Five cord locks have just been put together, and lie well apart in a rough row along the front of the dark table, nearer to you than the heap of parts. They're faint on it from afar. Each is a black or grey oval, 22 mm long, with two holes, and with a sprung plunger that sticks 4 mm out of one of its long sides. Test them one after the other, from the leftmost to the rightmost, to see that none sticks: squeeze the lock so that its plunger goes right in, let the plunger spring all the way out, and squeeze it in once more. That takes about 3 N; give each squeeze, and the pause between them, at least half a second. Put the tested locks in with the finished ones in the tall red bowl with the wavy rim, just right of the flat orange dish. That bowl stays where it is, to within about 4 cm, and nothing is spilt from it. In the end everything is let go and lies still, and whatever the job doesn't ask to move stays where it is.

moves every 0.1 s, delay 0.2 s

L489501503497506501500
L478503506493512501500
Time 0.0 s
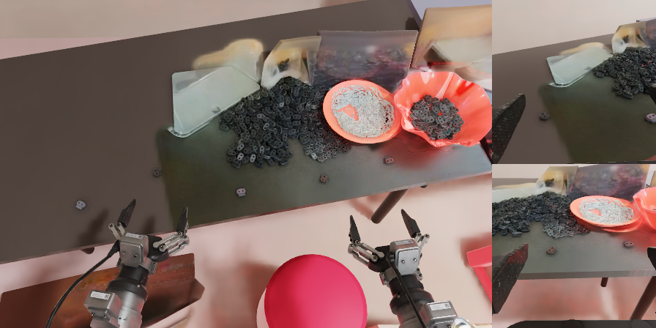C563 R557682319489527596599498512101e574656155 L451675323516523596599499484100e409652164

L462504510490519505490
L458507511487524507490
L454507513487525511482
L457508513488526511488
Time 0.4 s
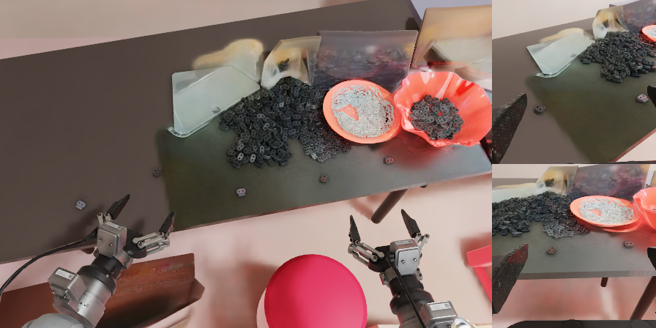C563 R557682319489527596599498512101e574656155 L445678324537535586592496462096e396645170

L461510512489526512483
L461512513489525513489
L466512511490526513484
L465512511491526514489
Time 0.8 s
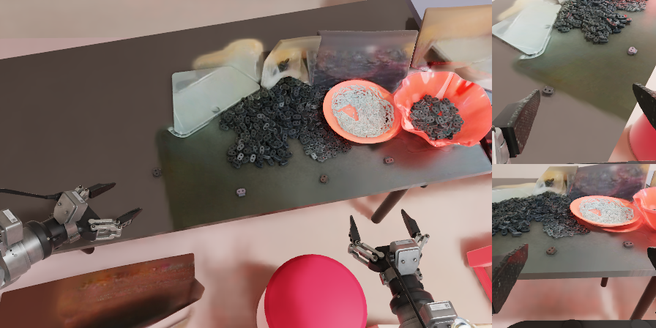C563 R557682319489527596599498512101e574656155 L432682326560555558571499429077e373628192

L465513511492526516484
L469511513494527516489
L471508516496527515484
L472507517497526515489
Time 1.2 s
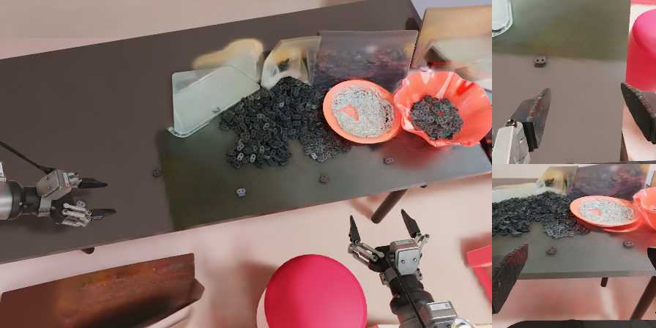C563 R557682319489527596599498512101e574656155 L420688327563574525538499407059e367620217

L471509515499526515484e507476558
L471511514500527516489e502454553
L462518509501528518492e504455546
L458520510503530519500e510466542
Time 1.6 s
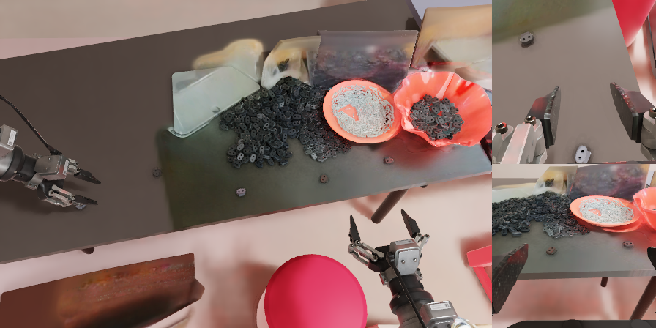C563 R557682319489527596599498512101e574656155 L409693332549587498496500400039e372620243

L456523511503524517500
L457524511503519512500
L467522508502509506500
L476518506e507496513
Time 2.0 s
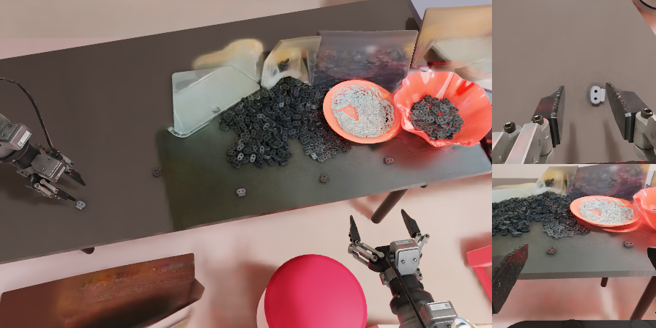C563 R557682319489527596599498512101e574656155 L395701335527596489462500408036e375610255

L487510503e504494508
L493503500
hold
hold
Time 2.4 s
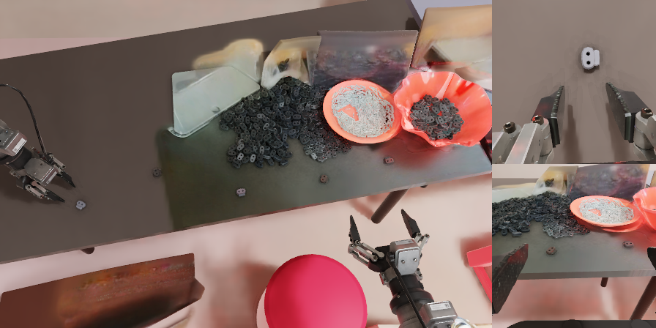C563 R557682319489527596599498512101e574656155 L387707337523597489458500409036e377610259

hold
L503500499
L506500497500502500500
L505501496
L504501495
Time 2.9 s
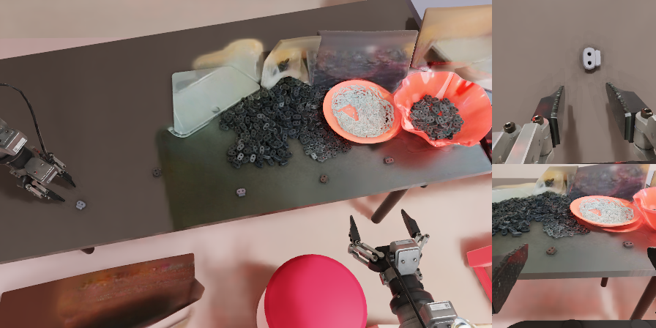C563 R557682319489527596599498512101e574656155 L388707337523597489457500410036e377609259

L504502494500501500500e497488500
L504502495e498486501
L502501494499502501500
L503501495
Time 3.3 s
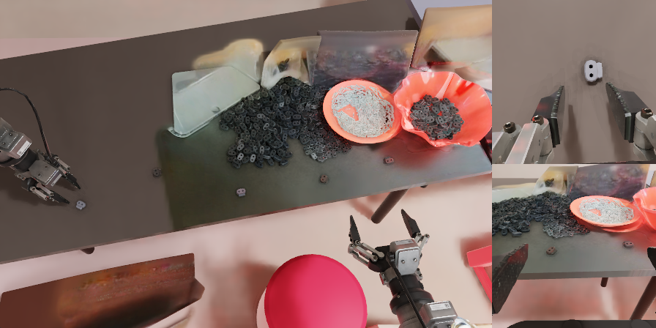C563 R557682319489527596599498512101e574656155 L390707336524597489456501410036e376608258

L504501496500501500500
L504502497
L504504496e499492501
L503505496e500491502
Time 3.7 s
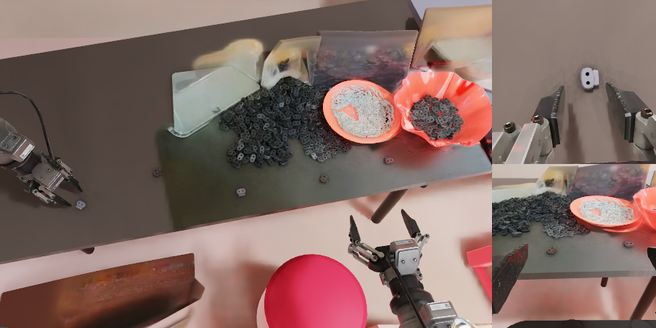C563 R557682319489527596599498512101e574656155 L392708334523597488455500411036e376605258

L499505496
L500506498
L500505499
L500506499
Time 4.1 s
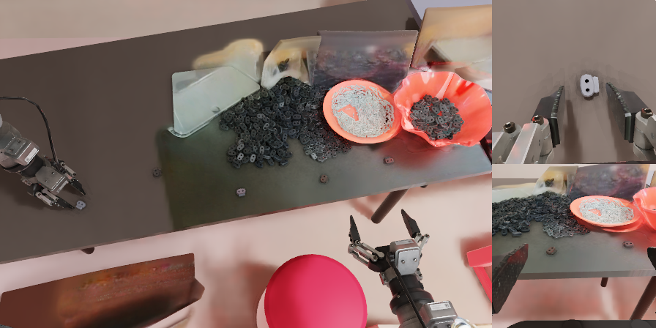C563 R557682319489527596599498512101e574656155 L393709333523597488454500411036e376604258

L499506499
L499506499e502495505
L498505499e502494505
L498504499
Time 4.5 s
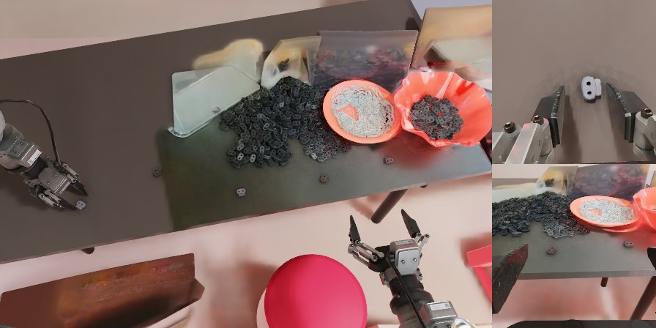C563 R557682319489527596599498512101e574656155 L394712333524596488455500411036e376604259

L498504500
L500500500
hold
hold
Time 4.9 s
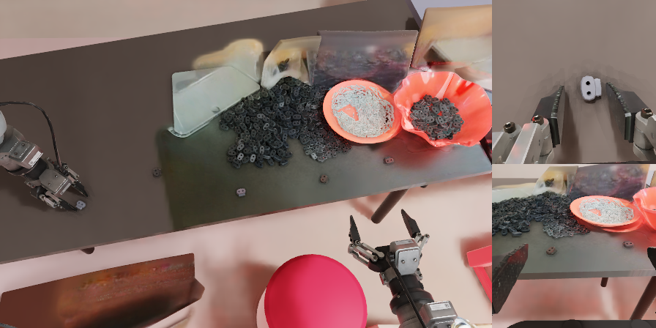C563 R557682319489527596599498512101e574656155 L393712333523597488454500411036e376603260

hold
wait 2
L500500498
L500500498500500500472
L500500499500500500472
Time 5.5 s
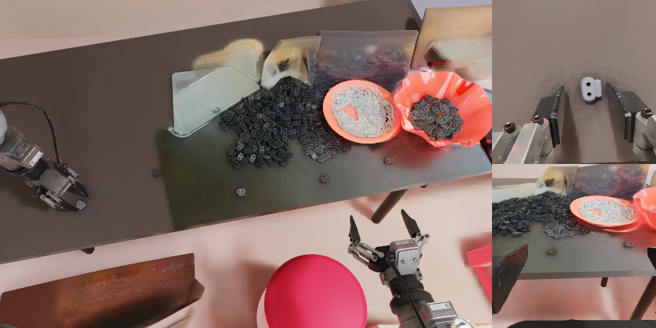C563 R557682319489527596599498512101e574656155 L394712333523597488454500411036e376603260

L500500500500500500480
L501500500500500500495
hold
hold
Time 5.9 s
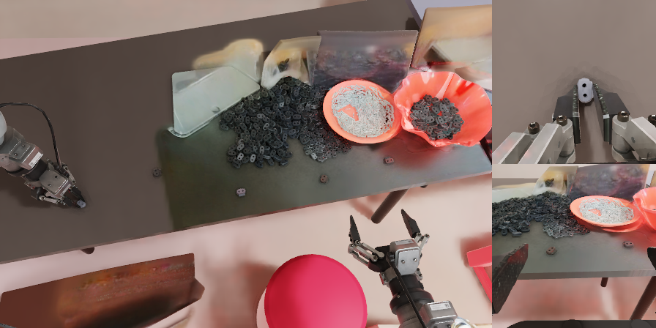C563 R557682319489527596599498512101e574656155 L393712333523597488455500411013e376603259

L500500501500500500504
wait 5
L500500500500500500514
L500500500500500500512
L500500500500500500509
hold
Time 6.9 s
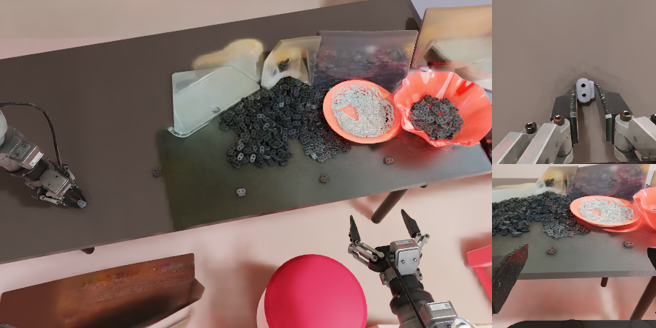C563 R557682319489527596599498512101e574656155 L394712333523597488455500411023e376603260

hold
hold
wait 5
L500500500500500500484
L500500500500500500484
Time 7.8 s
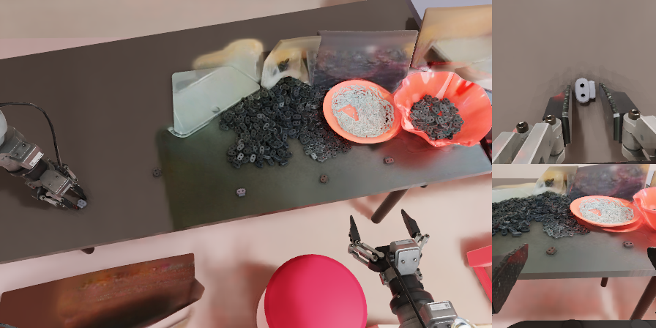C563 R557682319489527596599498512101e574656155 L394712333523597488455500411024e376603260

L500500500500500500488
hold
hold
hold
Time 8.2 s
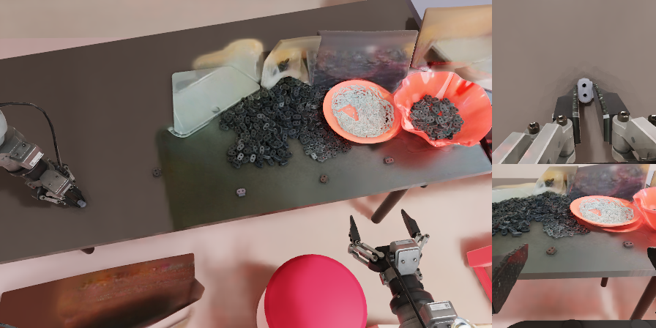C563 R557682319489527596599498512101e574656155 L394712333523597488455500411013e376602260

L500500500500500500504
hold
L501491500
L502482501
L515478508500497500500
L527480514501494500500
L546484520501487499500
L557486523501480499500
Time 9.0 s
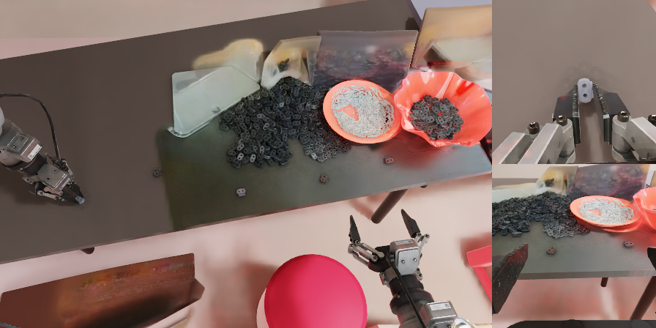C563 R557682319489527596599498512101e574656155 L396707334522597488458499409013e376601259

L564489522501476499500
L566491520500473499500e506497509
L564494515500471499500e505500508
L561496512500471500500
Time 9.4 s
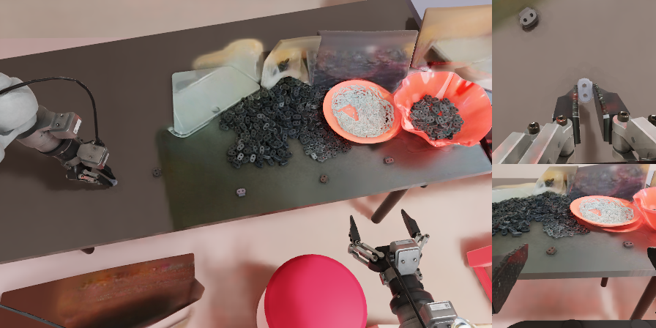C563 R557682319489527596599498512101e574656155 L417702343525597497490499401013e377600262

L559497508500471500500
L561498506500471499500
L561499502500471499500
L554501500499470503500
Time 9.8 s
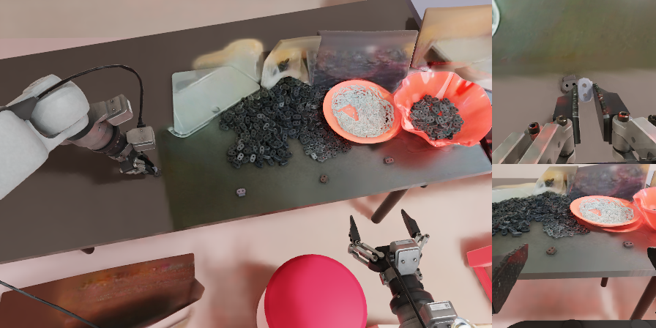C563 R557682319489527596599498512101e574656155 L445700350526596510539499408013e382597267

L554504499499465505500e552435544
L560506496498460505500e553462542
L568509491497459505500e557483541
L577512484496460505500e563497542
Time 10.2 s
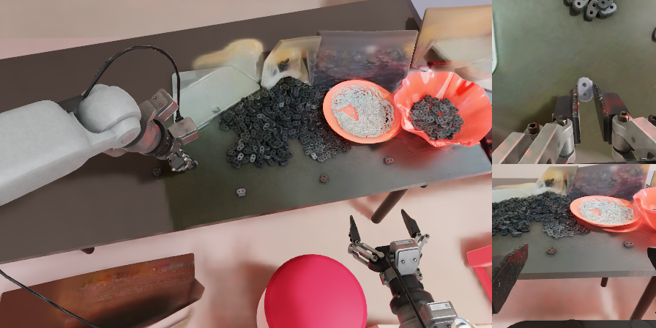C563 R557682319489527596599498512101e574656155 L463700352525595518563498422013e391585277

L580515478496470505500e566505540
L579518473496481504500e566512535
L561519477498494502500e549513523
L535518490
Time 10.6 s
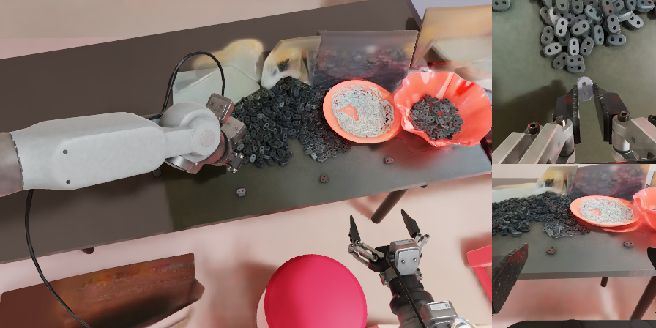C563 R557682319489527596599498512101e574656155 L488703350513596524589499454013e409583290

L513519498
L505520498
L499513500
L499506499
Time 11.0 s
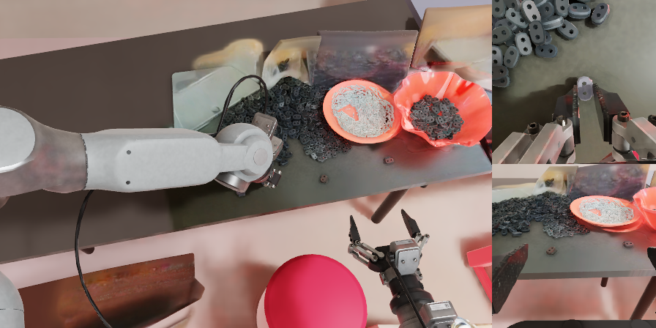C563 R557682319489527596599498512101e574656155 L502710346512597523590500456013e423588296

hold
hold
L500500500500500500523
L500500500500500500523
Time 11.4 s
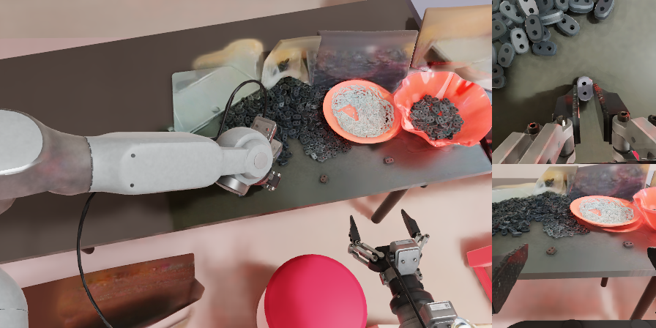C563 R557682319489527596599498512101e574656155 L502712346511597523590500457013e423590296

L500500500500500500517
L500500500500500500505
hold
hold
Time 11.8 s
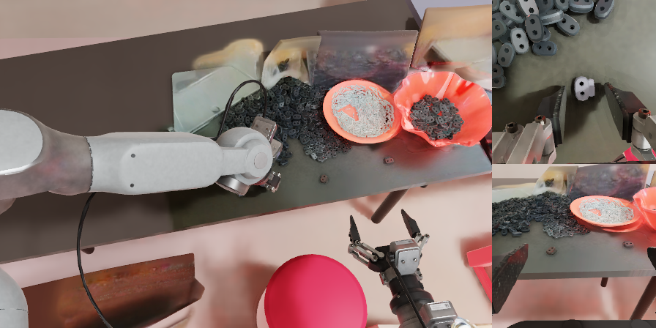C563 R557682319489527596599498512101e574656156 L502712346511597523590500457034e423589296

hold
R491501505498497500500 L499490500
R482502509495493499500 L498479500
R470503516491486498485e537511533 L487470498
R463504520489481497485e548514549 L477467496
R462505522488477495475 L459470492
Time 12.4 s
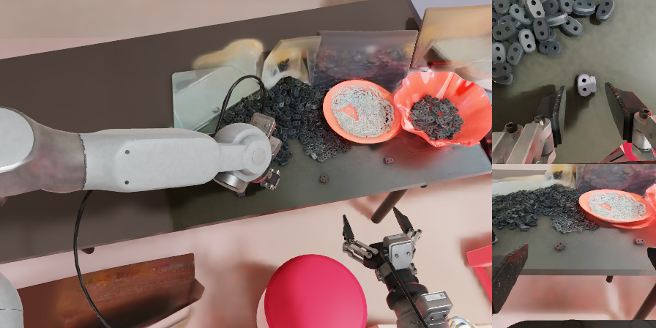C563 R552684320483534592598498519099e578658161 L500708345511597523590500457035e420586295

R465509520486476494483 L448472488501501499500
R470509520487477492475 L439478486504500498500e443477463
R471510520488477491483e576468596 L439481484506499497500e441482455
R470513519488476490475e586437611 L438485482508499496500
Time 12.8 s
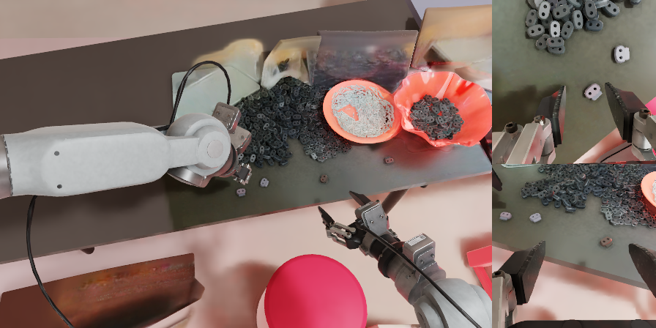C563 R537689327458553574587499550072e598660186 L483696343512596525590500457035e404578285

R477520519488476486483 L439486483510498495500
R473522520489476486481 L439489481510498494508
R471523522490476485489 L440490482511498494508
R471525523493480486494e485457592 L438492483512497494522
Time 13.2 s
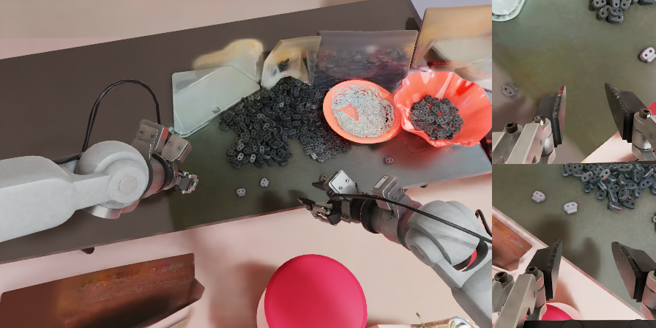C563 R523694333445570546565501576045e622642226 L457690339517591539591501458036e380576263

R472527525495484488500e472473575 L439492483512497493518
R479523518498492493500 L438494483511497493528
R489519513 L436494485512497494519
R496511505 L435495487511497494528
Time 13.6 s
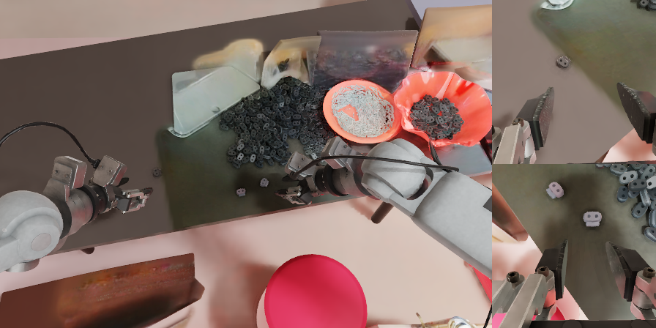C563 R510704341448582525543500590037e617629258 L429686332524579556592500460062e364587224

R498504501e500489508 L434496488511496495519
Re503484508 L438496492509496496522e509509451
R503501502 L445498491506497497513e507497469
R502500501 L457499494504498499508
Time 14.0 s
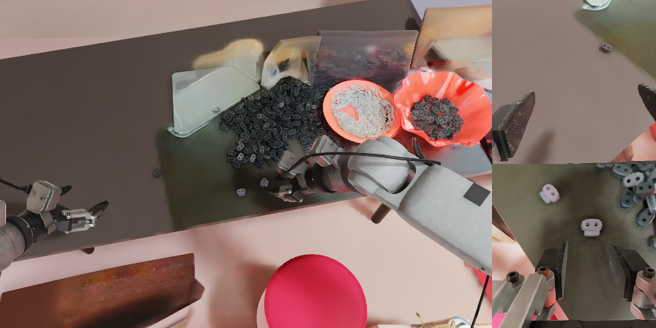C563 R508706342448582525544500590037e614628262 L408684328528569567592500462089e363598196

L467501495503498500500
Re502488506 L484499498
Re502488506 L493499499
R502500501
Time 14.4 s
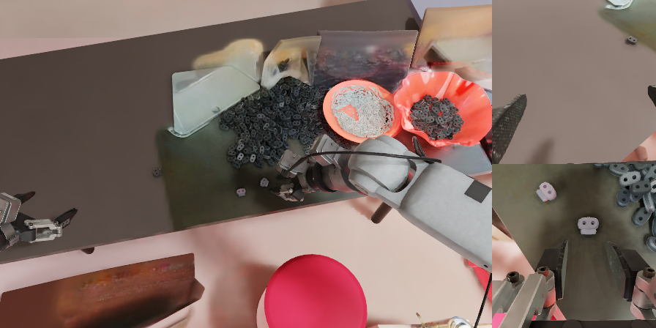C563 R508707342449582525544500590037e614626263 L394684325528564571593500463099e365598188

hold
hold
hold
hold
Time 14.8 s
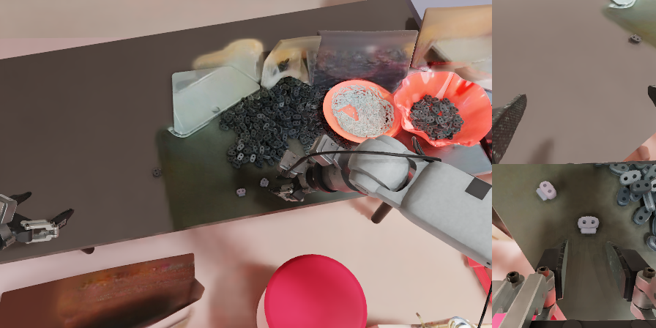C563 R509707342449582525543499590037e615624264 L392684325528564571593500464099e365598187

hold
hold
hold
hold
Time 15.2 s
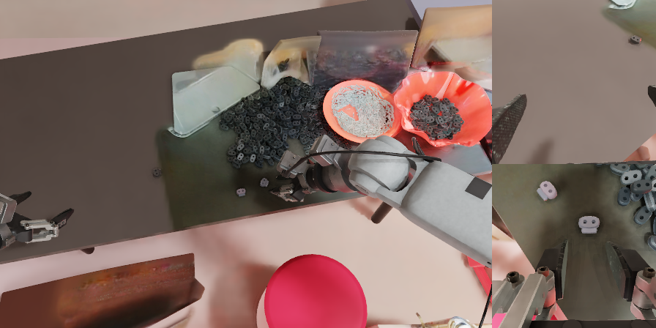C563 R509707342449582525544499590037e614623265 L393684325528564572593500464099e365598187

R494503504500499500500
R490506508
R488507508500498500500
R492506506e492491514
R495506505e494488513
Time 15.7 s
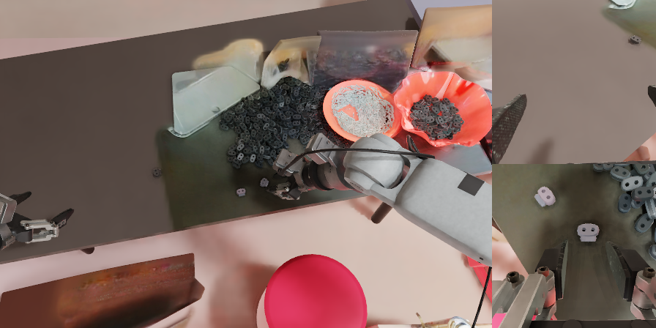C563 R506708343448582525542499591037e613624267 L393684325528564572593500464099e365598187

R497506504
R497507502
R495507502
R495508502e494494509
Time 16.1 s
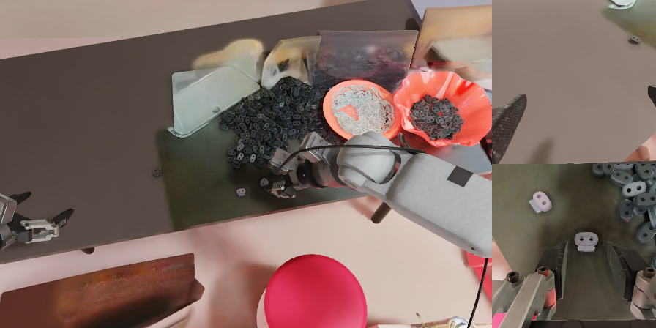C563 R504710345448582524542499591037e610621271 L393684325528564572593500464099e365598187

R497507501e495490509
R500503501500499499478
R501502501500499500478
R500502500499500500484
